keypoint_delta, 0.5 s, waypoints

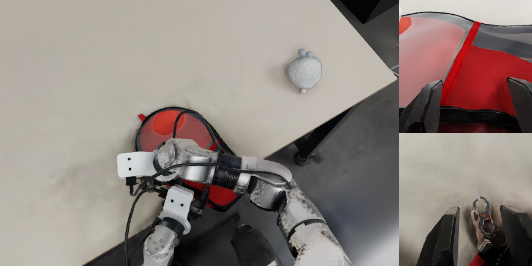R -126 827 191, -55 83 -9, -14 2 99, 30. L -7 809 182, 39 35 85, 92 -4 -40, 51. Camera 844, 0 94 34, 100 0 0

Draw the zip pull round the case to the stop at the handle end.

R503507500498502529506502471 L501507496502509496502511496
